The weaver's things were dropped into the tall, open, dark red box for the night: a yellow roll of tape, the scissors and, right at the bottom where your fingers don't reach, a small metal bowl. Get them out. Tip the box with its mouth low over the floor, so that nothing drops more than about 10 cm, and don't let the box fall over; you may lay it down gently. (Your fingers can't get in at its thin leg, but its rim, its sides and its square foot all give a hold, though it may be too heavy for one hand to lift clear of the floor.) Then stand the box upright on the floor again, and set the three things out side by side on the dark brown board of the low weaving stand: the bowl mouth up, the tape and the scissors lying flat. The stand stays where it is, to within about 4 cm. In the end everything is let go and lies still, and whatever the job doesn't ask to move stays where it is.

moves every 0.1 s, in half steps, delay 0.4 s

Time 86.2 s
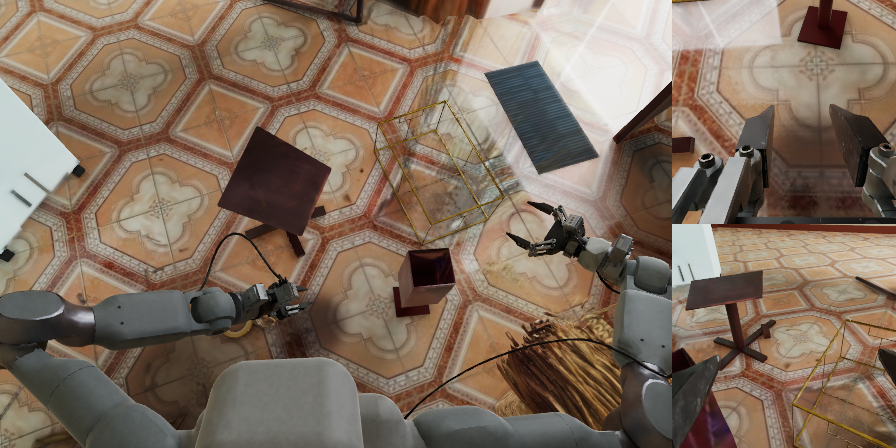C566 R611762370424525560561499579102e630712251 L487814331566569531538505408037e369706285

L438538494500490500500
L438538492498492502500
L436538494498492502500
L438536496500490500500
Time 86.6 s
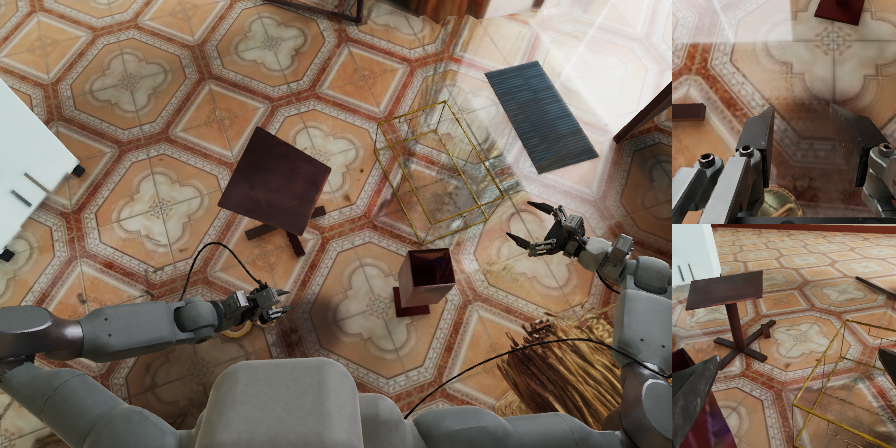C566 R611762370424525560561499579102e630712251 L474821332564568535544505410037e365707279

L436538492500490500505
L436538492500492500505
L436538494500492500500
L436538494498490500500
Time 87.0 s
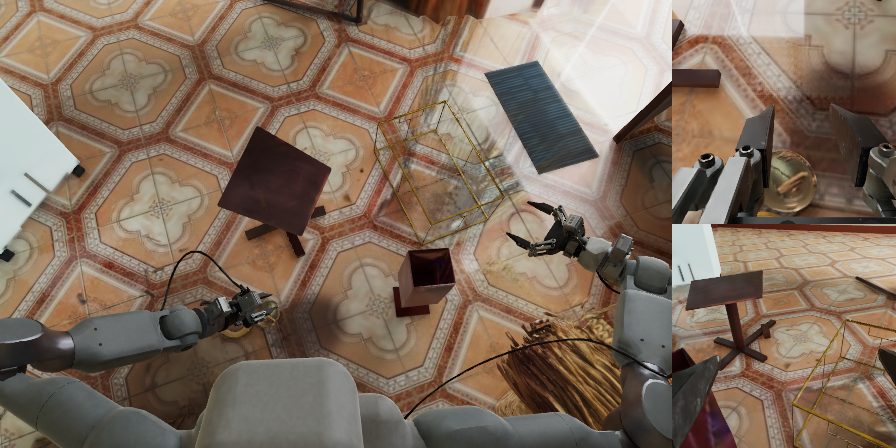C566 R611762370424525560561499579102e630712251 L462827332561569540550506413037e363708274

L436538494498490500500
L436538494500492502500
L436540492500492502500
L436538494500490500500
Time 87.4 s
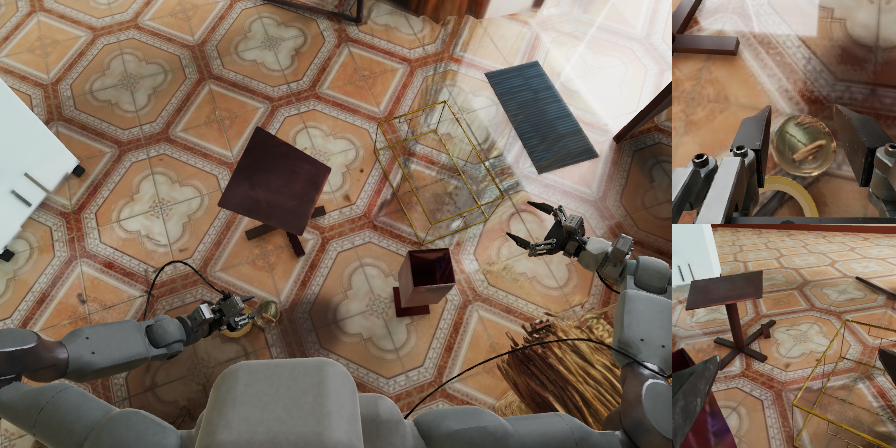C566 R611762370424525560561499579102e630712251 L448835331558568545556507417041e361709270

L434538494500490500500
L434538494500492500500
L460526494
L464524495498496502500
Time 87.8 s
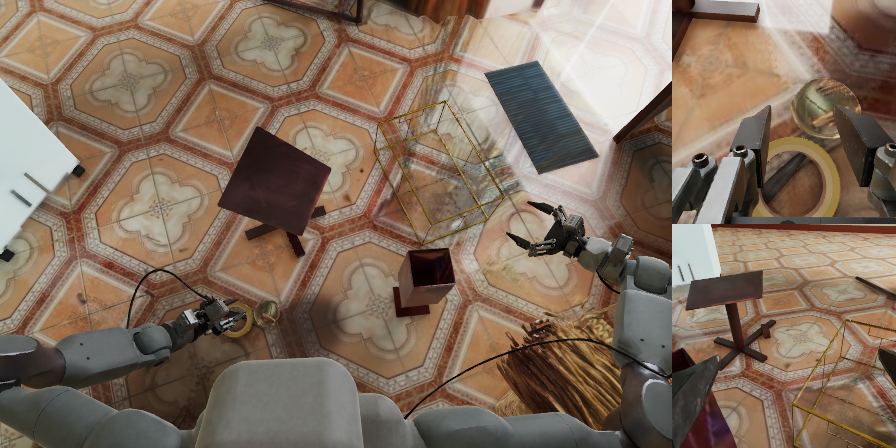C566 R611762370424525560561499579102e630712251 L437841331555568549560508421041e361711268

L470520495498494500500
L464522495500494500500
L480514496
L484512499
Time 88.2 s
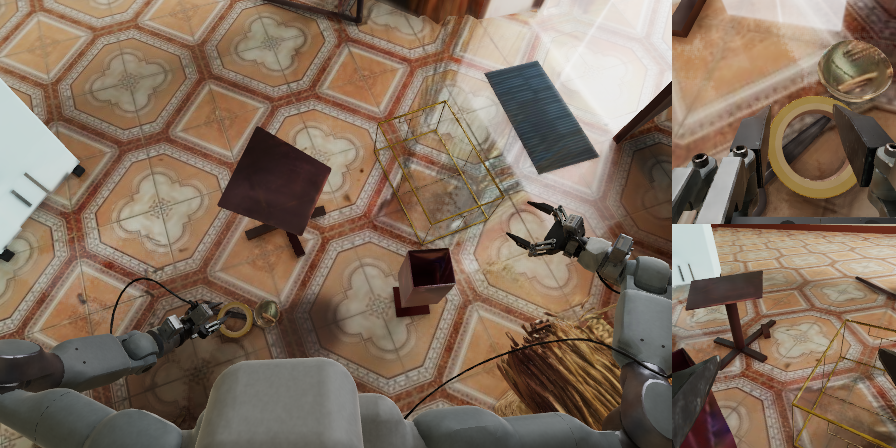C566 R611762370424525560561499579102e630712251 L426847331552568552564508424041e361713267

L486510499498498498500
L484512497e497510488
L488510497500498500500e497510486
L486508499
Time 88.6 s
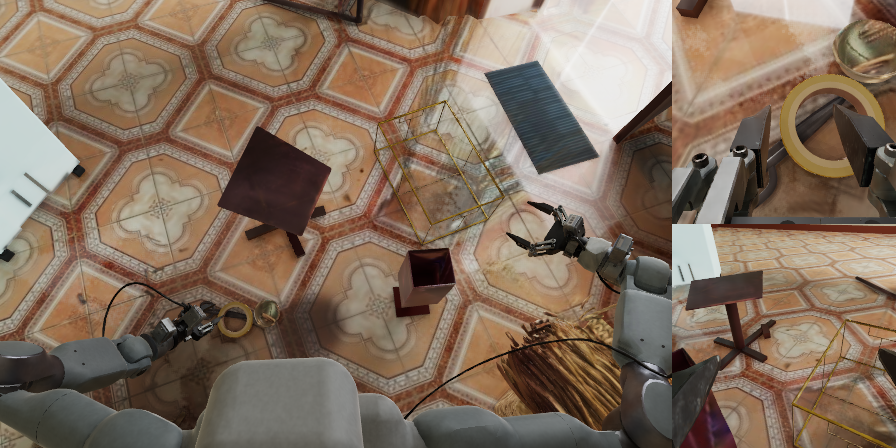C566 R611762370424525560561499579102e630712251 L420851331550568554567509426041e361715266

L488506497500498500500
L490506499
L490506497500498498500
L496504500
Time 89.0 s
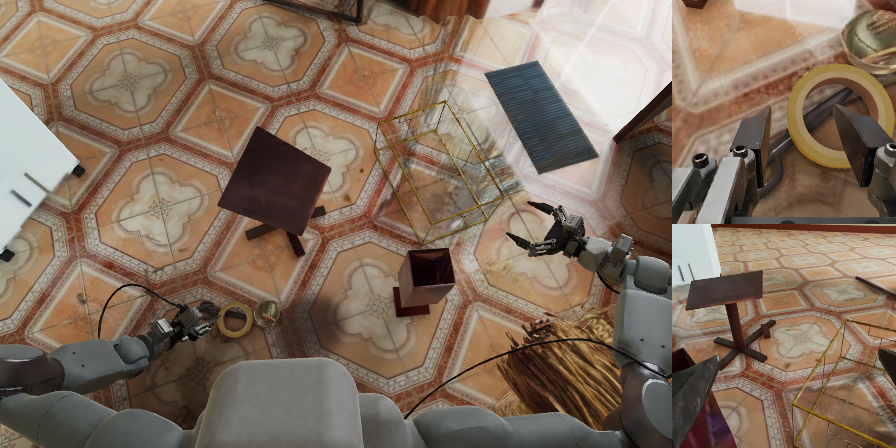C566 R611762370424525560561499579102e630712251 L416853330549568554568509427041e361716265

L502502498
L506500499
L506500499
L506500499
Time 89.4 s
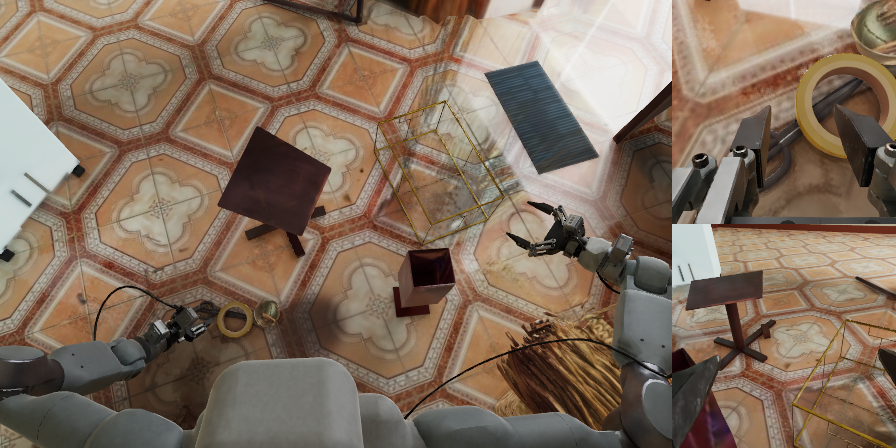C566 R611762370424525560561499579102e630712251 L413854330549568555569509428041e361717265

L504500498
hold
hold
hold
hold
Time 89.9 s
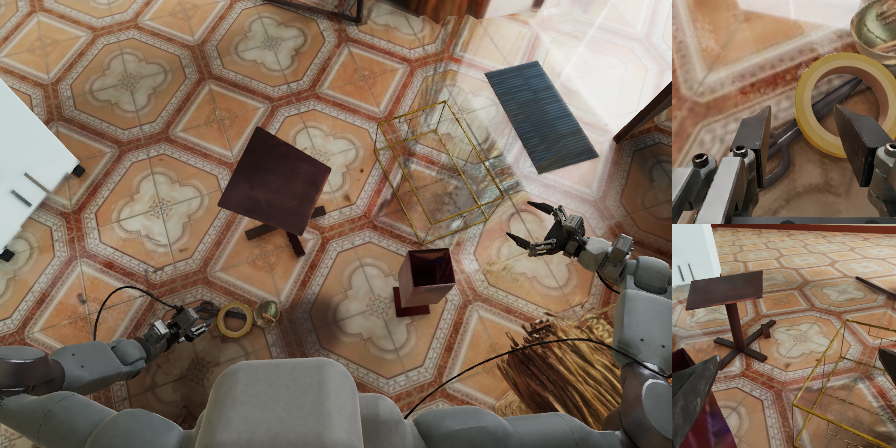C566 R611762370424525560561499579102e630712251 L414854330549567555569509428041e362718266

L515522511502498498500
L528544521504498496500
L530552521
L512548519502500500500
L506538519504500500500
L503522508e509528489
L499520506e503524484
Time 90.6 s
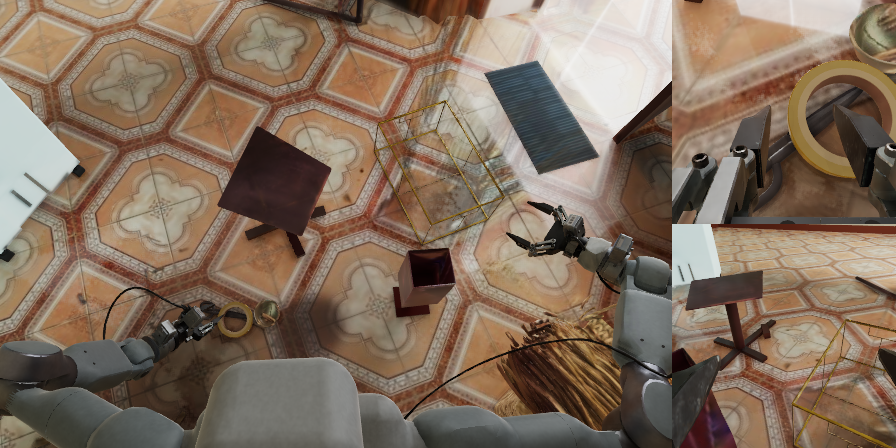C566 R611762370424525560561499579102e630712251 L419859333550565556569508428041e365723268

L497520508
L501520508
L501516506
L499516506
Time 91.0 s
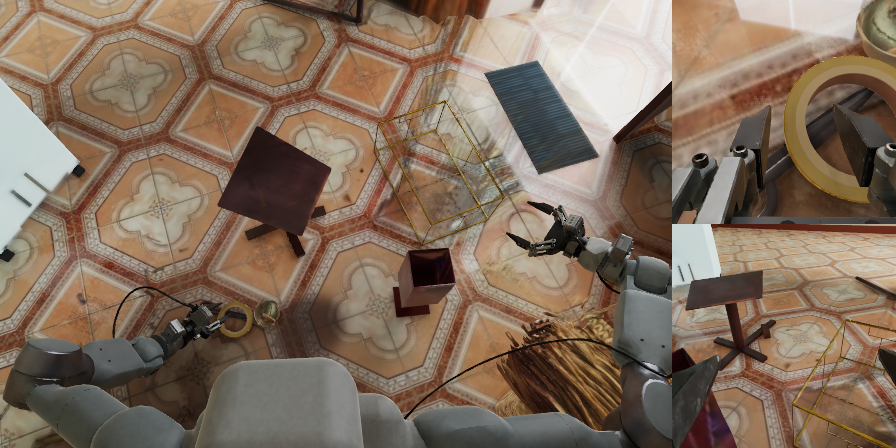C566 R611762370424525560561499579102e630712251 L421866336551564557569509428041e369730270

L501514506
L501514506e505518486
L501512506e503518484
L498508502500498500460
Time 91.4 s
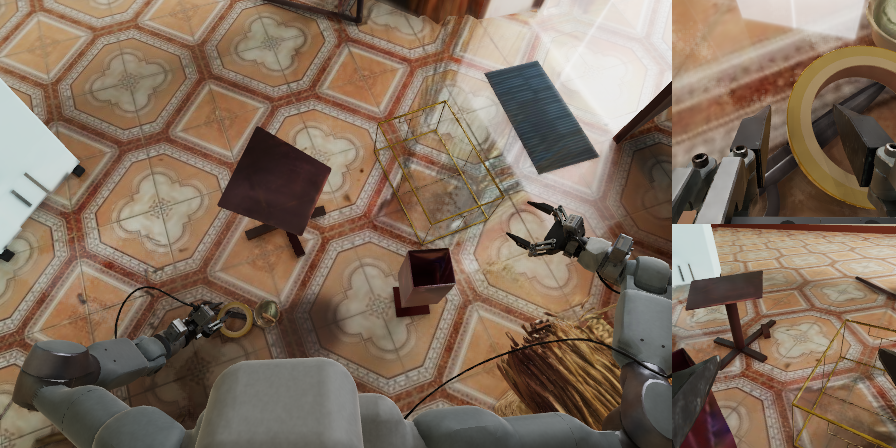C566 R611762370424525560561499579102e630712251 L422869337551564558569509429041e371734270

L498504502500500500460
L498502500500500500470
L498500500500500500483
L498500500500500500483
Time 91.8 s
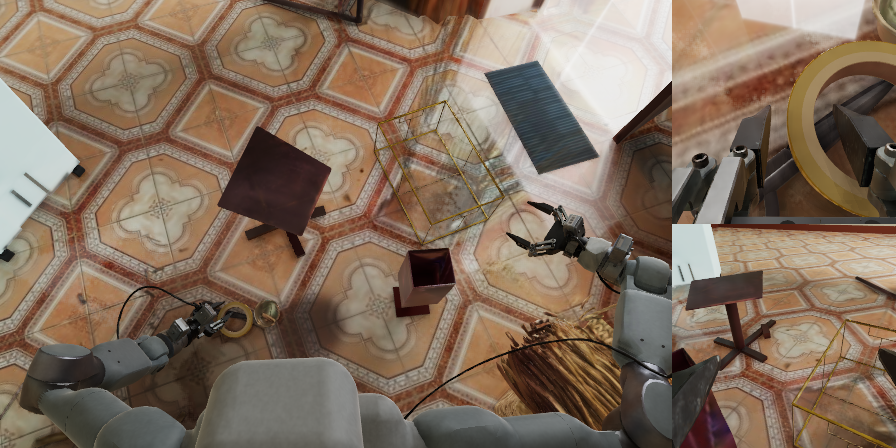C566 R611762370424525560561499579102e630712251 L422872338550564558570509429030e372737269

L498500500500500500483
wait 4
L498466500
L500432500
L508408517500496500490
L526402524498494498490
L539396538498492496490
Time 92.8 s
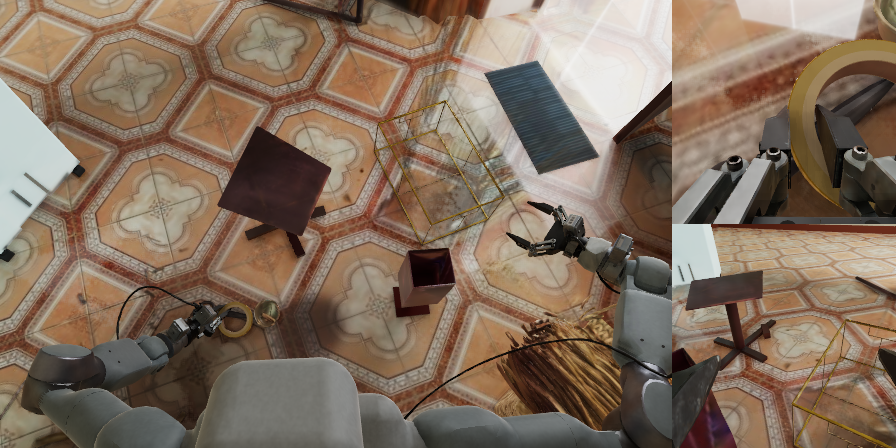C566 R611762370424525560561499579102e630712251 L422871338551564557569509428018e371736268

L540392550498490496490
L543390554498488496490
L541390556498488498490
L541390554498488498490
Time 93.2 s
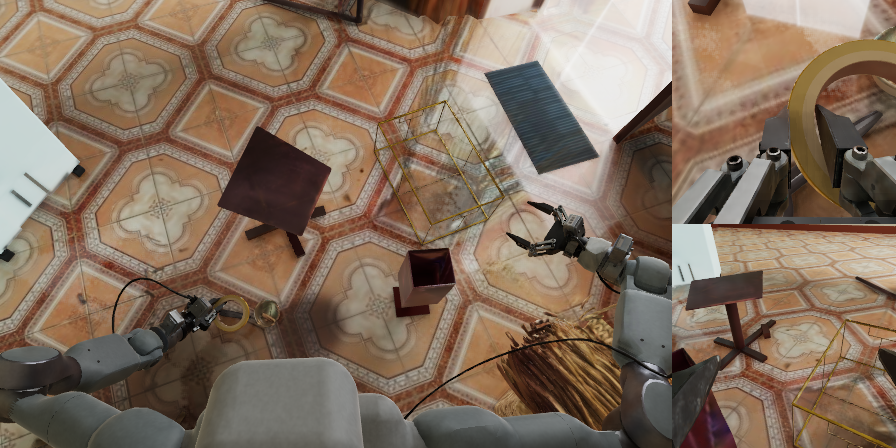C566 R611762370424525560561499579102e630712251 L422853341547566558573509432018e363722264

L541388554500488498490
L541390552500490498490
L539390552500490498490
L537390556500488498490
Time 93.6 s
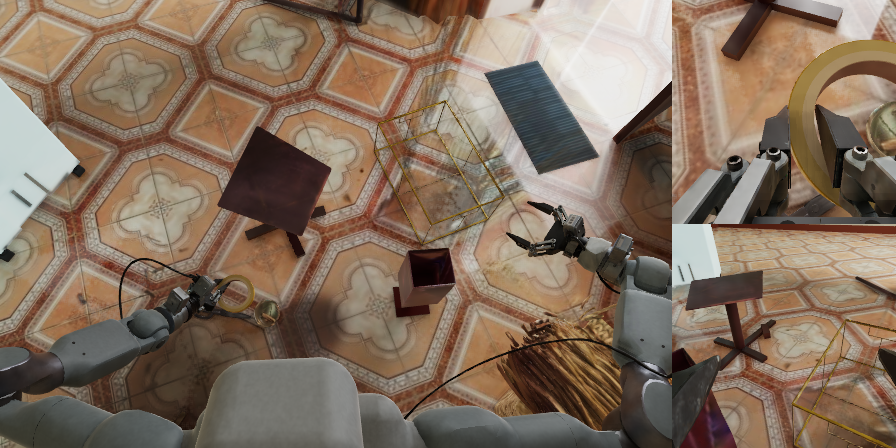C566 R611762370424525560561499579102e630712251 L428833352541568561579506439018e359713262

L537390554498488498490
L539398556498490498490
L540404562500490498490
L544420564500490498490
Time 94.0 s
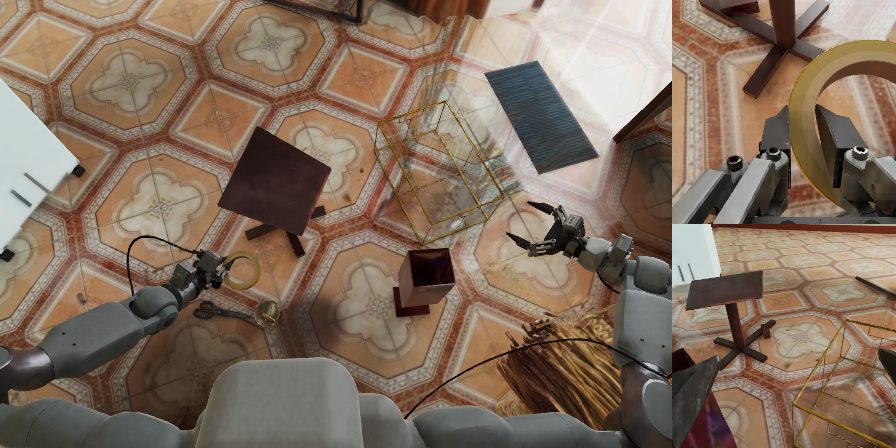C566 R611762370424525560561499579102e630712251 L433815360537569563584505446018e358708261

L542432566500490500490
L538450564500490500490
L532460565500490500490
L530472563498490500490
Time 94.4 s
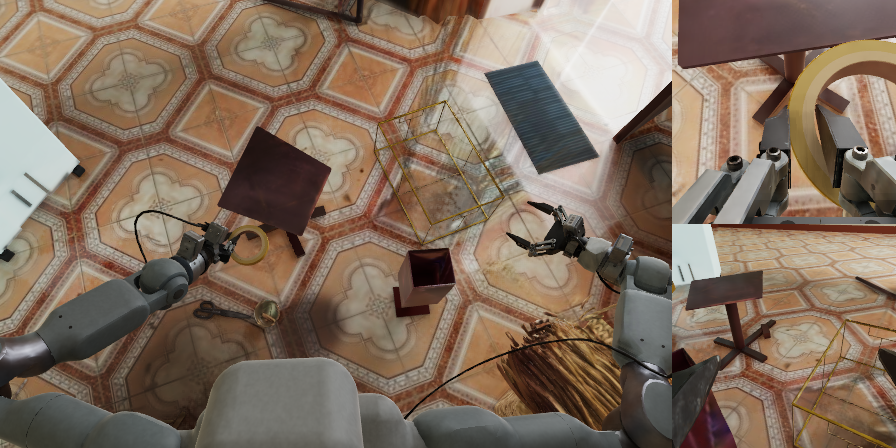C566 R611762370424525560561499579102e630712251 L441796373531570564589502455018e360705267

L532476565500490500490
L532484565500490502490
L530490565498490502490
L530494567498492500490
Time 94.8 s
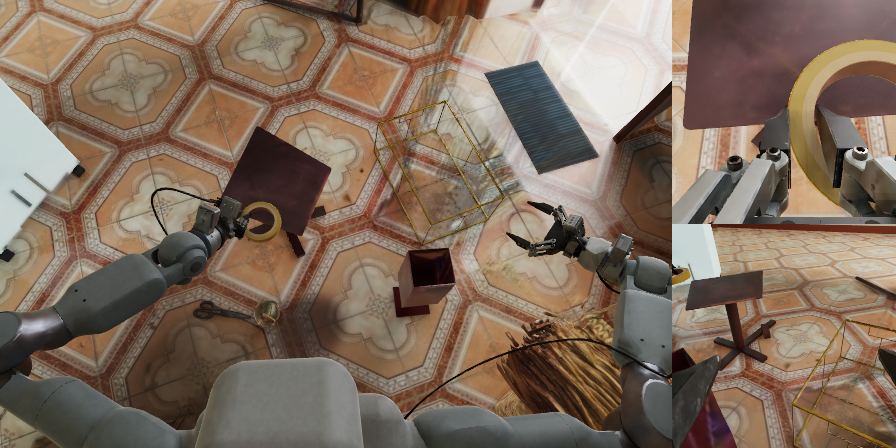C566 R611762370424525560561499579102e630712251 L449788385527572565592501461018e365707278

L528496567500490500490
L526500567500490502490
L532500565498492500490e555490559
L528500567498490500490e557486557
